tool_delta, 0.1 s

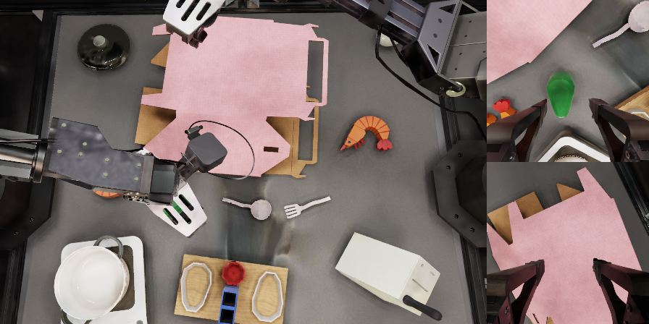R -72 498 346, -21 97 9, 48 3 88, 52. L -127 623 83, 1 100 -1, 68 -1 -73, 52. Camera 698, -1 97 24, 100 1 0

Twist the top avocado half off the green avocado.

R500500500 L500499497500501499500
